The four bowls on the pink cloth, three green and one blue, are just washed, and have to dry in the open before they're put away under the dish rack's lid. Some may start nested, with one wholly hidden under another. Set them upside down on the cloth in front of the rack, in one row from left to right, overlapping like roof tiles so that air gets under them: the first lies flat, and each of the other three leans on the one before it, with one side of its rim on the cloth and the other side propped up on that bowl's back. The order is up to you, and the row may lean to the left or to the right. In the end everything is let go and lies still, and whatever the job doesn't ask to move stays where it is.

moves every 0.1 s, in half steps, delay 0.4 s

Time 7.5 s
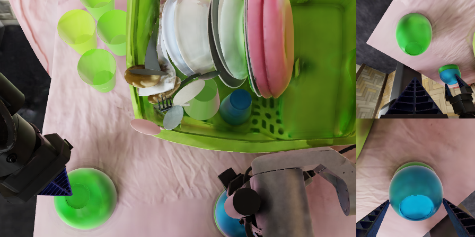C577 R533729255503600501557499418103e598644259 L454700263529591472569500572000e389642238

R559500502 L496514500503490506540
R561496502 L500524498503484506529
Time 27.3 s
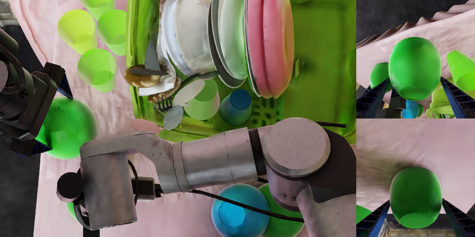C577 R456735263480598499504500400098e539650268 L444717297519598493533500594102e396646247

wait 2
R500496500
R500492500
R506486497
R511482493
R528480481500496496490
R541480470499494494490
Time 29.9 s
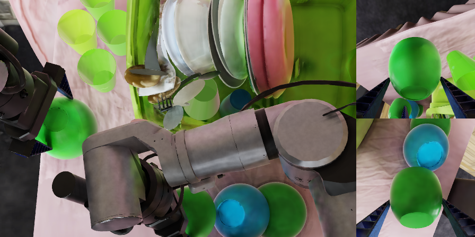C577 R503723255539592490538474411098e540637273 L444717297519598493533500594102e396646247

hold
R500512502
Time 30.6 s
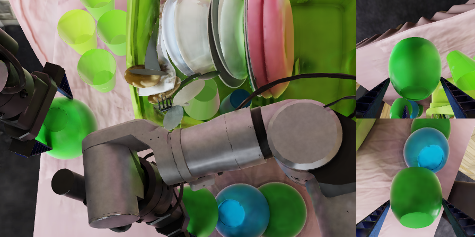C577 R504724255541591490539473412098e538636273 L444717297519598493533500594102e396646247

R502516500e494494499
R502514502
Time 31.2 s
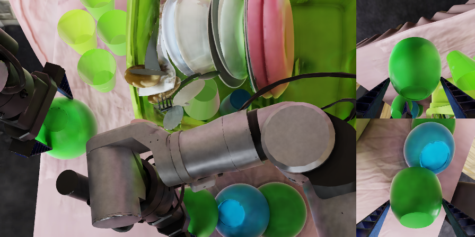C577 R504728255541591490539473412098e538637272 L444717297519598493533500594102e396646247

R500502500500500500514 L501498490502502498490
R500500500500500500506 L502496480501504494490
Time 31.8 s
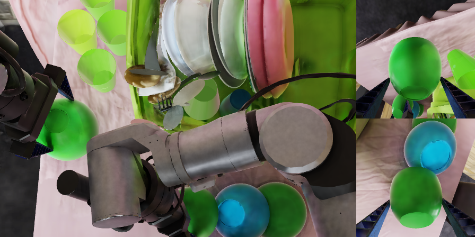C577 R504729255541591490539473412100e537637272 L445717296521598493534499594102e395645245

R480438504 L510486404505514471490
R488428505500500504500 L517488408505516471490
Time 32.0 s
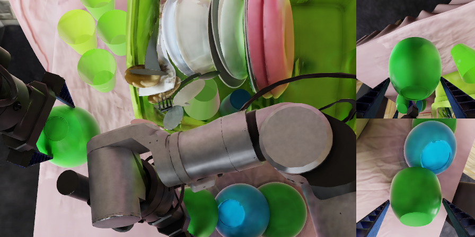C577 R504729255541591490539473412102e537637272 L445716291527596494536496593102e391645240

R521434508499500512500 L534496424507516469490e485500431
R549448507500500518500e593446525 L552502434507516469490e496528446
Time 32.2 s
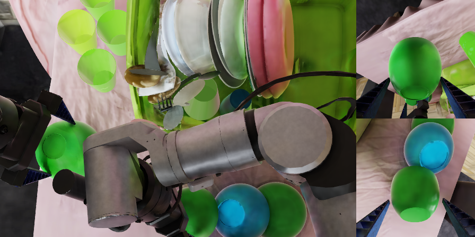C577 R503726255541591490539472412102e536635272 L446714282536593495541490591102e386642232

R579466506499500526500e641456518 L575506450504516465490
R595478506499498532500 L588510461506516465490
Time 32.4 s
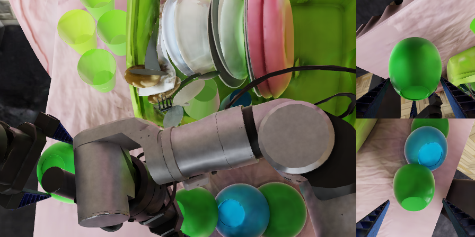C577 R501719255541591489539472412102e537632273 L448713272546589494544483588102e382639223

R595488502499498530500 L585512469505514469490
R582490500499498528500 L573512470503514474490
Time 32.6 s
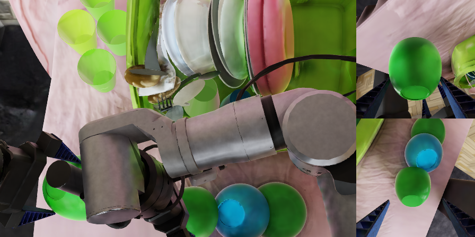C577 R504713256536593489540475412102e544627275 L452713265555583493548475584102e381639217

R556492500498500520500 L549508483504510481490
R536494498499500514500 L531506489503504488490
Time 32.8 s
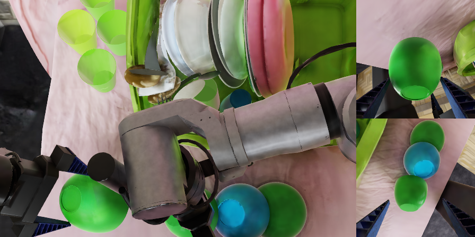C577 R512710258526596489542479412102e559623276 L460713260564576492549467581102e382645213

R514496499501500508500 L514502497
R506498499 L504502498
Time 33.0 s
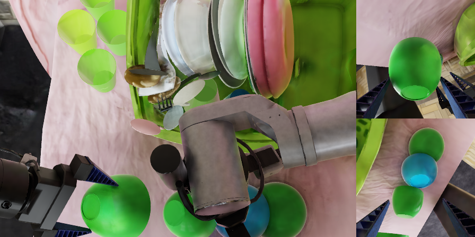C577 R522709259515598489545483412102e576621273 L469715257572569489550461577102e384651212

R498500500
hold
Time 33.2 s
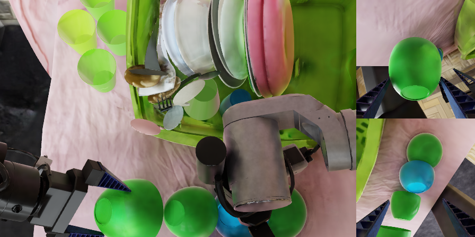C577 R527708259509599489546486412102e587620270 L473715255575565488549456575102e386655212

hold
hold
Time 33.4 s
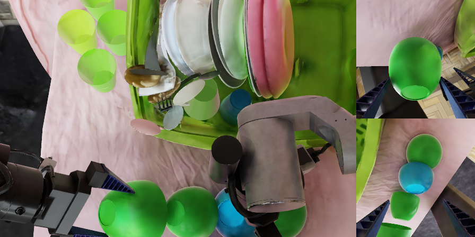C577 R528708259507599489546487412102e590620268 L474715255576563488549455575102e386656212

L502510502
L504516502
L504518502
L502510502
L502508502
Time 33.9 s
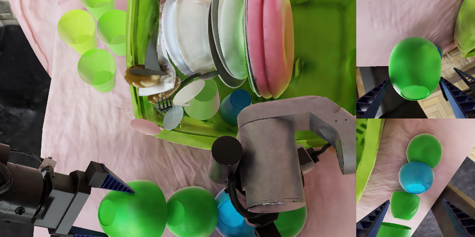C577 R528708259507599489546487412102e590620268 L474716255576563488549455575102e386656212

L502510502
L502512502
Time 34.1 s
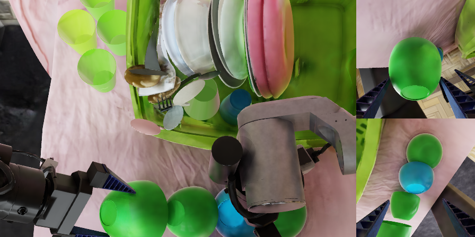C577 R528708259507599489546487412102e590620268 L475718255576563488549456575102e387657212

L502512502500502500490
L502512502
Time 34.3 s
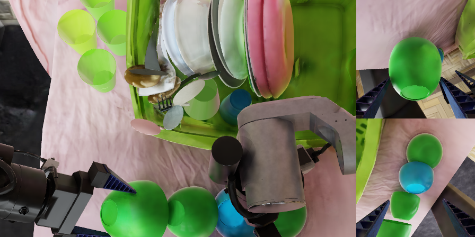C577 R528708259507599489546487412102e590620268 L475718255576563488549456575102e387658212

L500508500
hold
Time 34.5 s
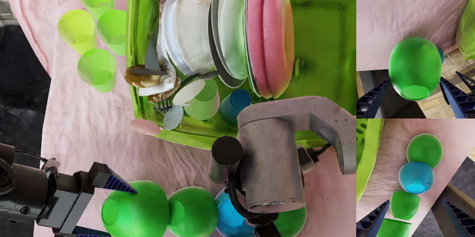C577 R528708259507599489546487412102e590620268 L475720255576563488549456575102e387659212

hold
hold
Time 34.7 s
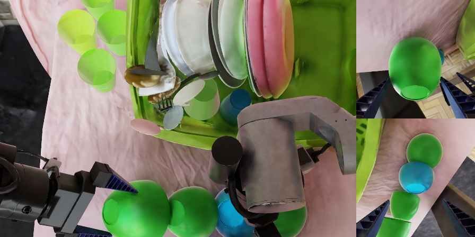C577 R528708259507599489546487412102e590620268 L475721255577563488549455575102e388660212

L500500500500500500514
hold
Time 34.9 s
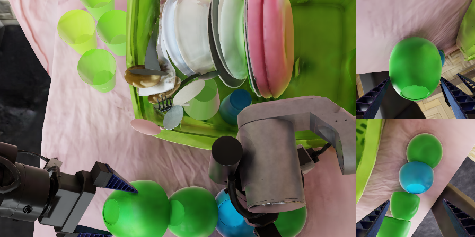C577 R528708259507599489546487412102e590620268 L475721255577563488549455575102e388660212

hold
hold
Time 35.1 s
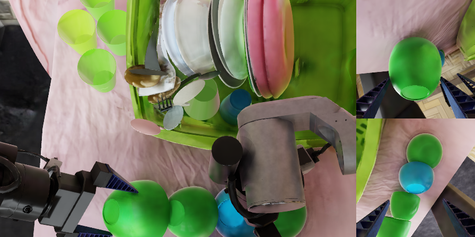C577 R528708259507599489546487412102e590620268 L475721255576563488549455575102e388660212

hold
hold
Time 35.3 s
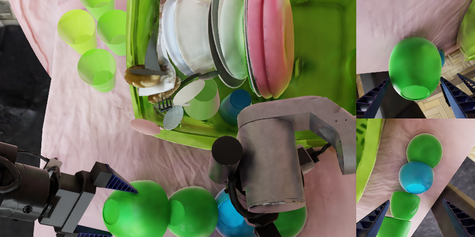C577 R528708259507599489546487412102e590620268 L475721255576563488549455575102e388660212

L498498500
L496496500
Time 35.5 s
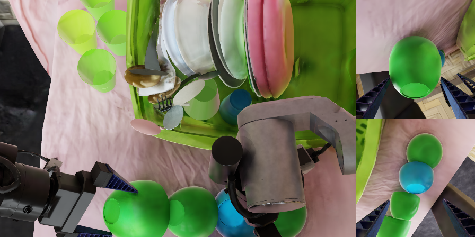C577 R528708259507599489546487412102e590620268 L475721255576563488549455575103e388660212

L480480500
L462466502
L448454505
L442448506
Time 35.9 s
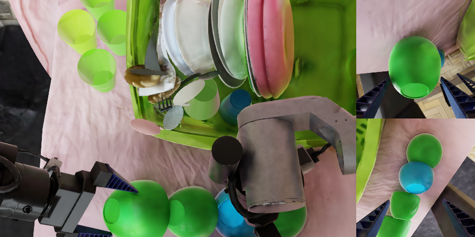C577 R528708259507599489546487412102e590620268 L475721255577563488549455575103e388660212

L454460505
L466476503
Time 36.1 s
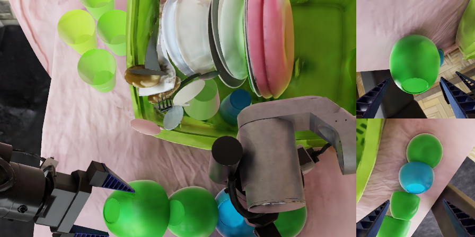C577 R528708259507599489546487412102e590620268 L473719255577563488549455575103e387658212

L484490500
L492498501
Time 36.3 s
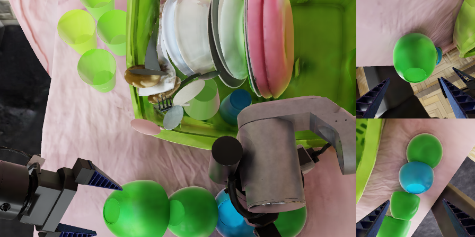C577 R528708259507599489546487412102e590620268 L468714256577563488549455575103e385654211

hold
hold
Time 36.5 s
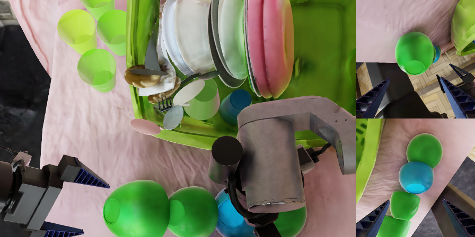C577 R528708259507599489546487412102e590620268 L463710257577563488549455575103e383650210

hold
hold
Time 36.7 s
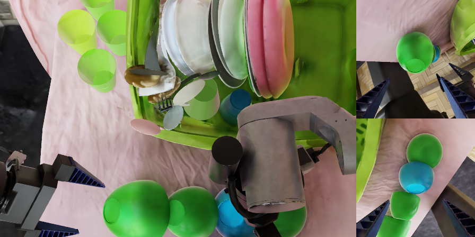C577 R528708259507599489546487412102e590620268 L462709257577563488549455575103e383649210

hold
hold
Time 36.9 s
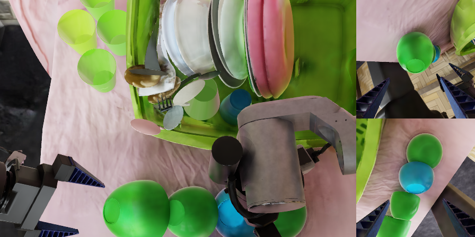C577 R528708259507599489546487412102e590620268 L462709257577563488549455575103e383649210

hold
hold
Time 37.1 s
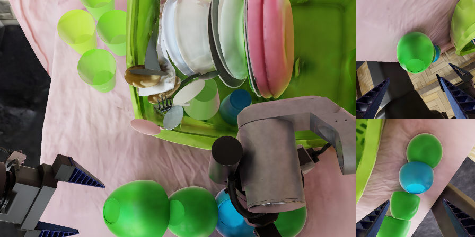C577 R528708259507599489546487412102e590620268 L462709257577563488549455575103e383649210

hold
hold
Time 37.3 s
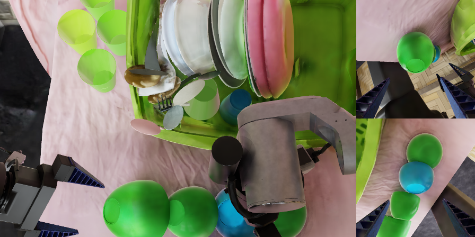C577 R528708259507599489546487412102e590620268 L462709257577563488549455575103e383649210

hold
hold
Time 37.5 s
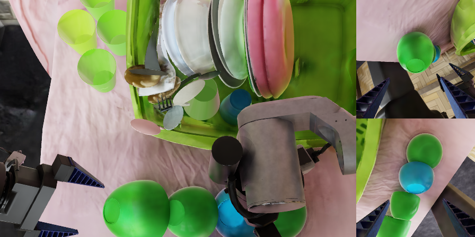C577 R528708259507599489546487412102e590620268 L462709257577563488549455575103e383649210

hold
hold
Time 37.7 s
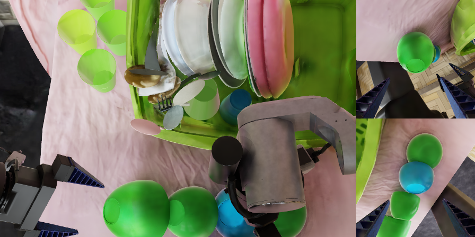C577 R528708259507599489546487412102e590620268 L462709257577563488549455575103e383649210

done
